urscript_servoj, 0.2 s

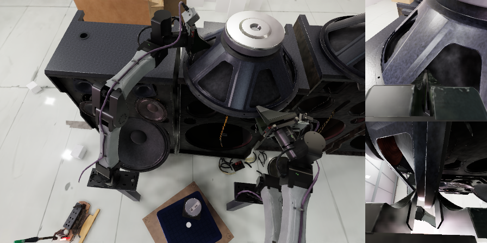R joints -10 20 28 -7 -34 91, 219 -228 870, 91 41 1, 1 1 -100, 31. L joints -24 118 116 0 49 -2, 478 -32 917, 30 -95 -4, -95 -31 7, 0. Camera -168 14 1451, 48 3 -88, 9 -100 2
servoj([-0.1712, 0.3428, 0.4859, -0.1265, -0.5909, 1.5833]) # right
rq_move(164) # right
servoj([-0.4105, 2.0677, 2.0189, -0.0068, 0.8504, -0.0292]) # left
rq_move(255) # left

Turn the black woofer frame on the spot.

servoj([0.0544, 0.2743, 0.5083, -0.2334, -0.5490, 1.5748]) # right
rq_move(255) # right
servoj([-0.4255, 2.1468, 2.1275, -0.0074, 0.7737, -0.0047]) # left
